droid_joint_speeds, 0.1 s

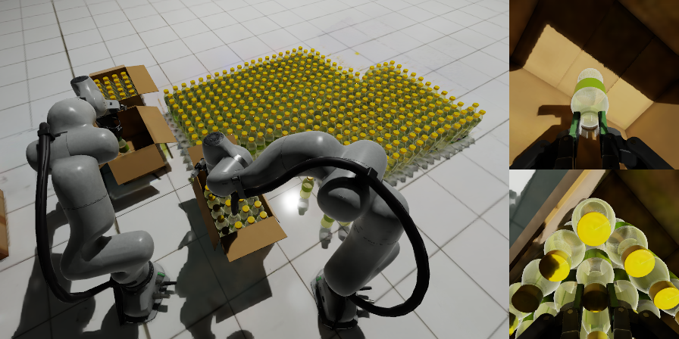R joints 34 11 22 -121 -5 131 -10, 325 80 172, 0 0 -100, 94 -34 0, 30. L joints 16 33 9 -87 -5 120 48, 644 663 168, 0 0 -100, -34 -94 0, 25. Camera -236 -65 1104, 59 1 -80, 2 -100 0

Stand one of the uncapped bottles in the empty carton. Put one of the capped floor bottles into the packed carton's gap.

[0.00, -0.01, 0.00, 0.00, 0.00, 0.00, 0.00, 0.49, 0.00, -0.01, 0.00, -0.01, 0.00, 0.01, 0.00, 0.50]
